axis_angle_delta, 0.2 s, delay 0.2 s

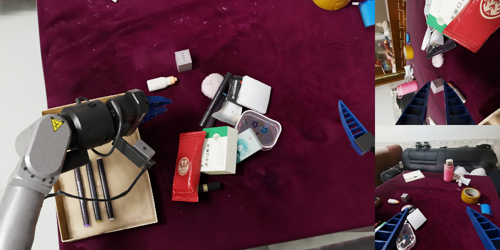R 344 -307 255, 93 28 -24, 29 -96 -3, 102. L 447 61 104, 23 -80 -56, -27 50 -83, 23. Camera 166 64 1010, 24 -5 -97, -20 -98 0

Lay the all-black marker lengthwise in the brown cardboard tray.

left position: 0.4 -4.2 -0.1; rotation: 0.52 -0.48 -0.71 33.0; gripper: 2.2
